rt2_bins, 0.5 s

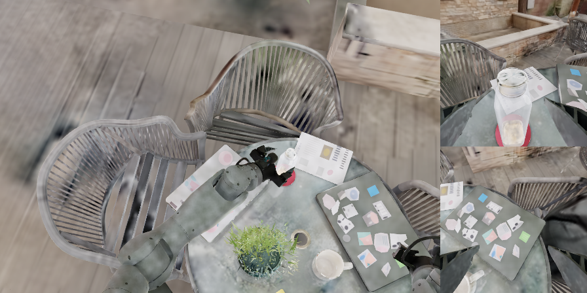R 317 -534 277, 51 -28 -81, -48 -88 0, 82. L 614 -185 170, 63 -63 -46, -71 -70 0, 82. Camera 55 -16 1313, 46 3 -89, 11 -99 2

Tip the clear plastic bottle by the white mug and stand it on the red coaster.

0 128 128 128 128 128 128 2 111 155 162 127 129 123 0
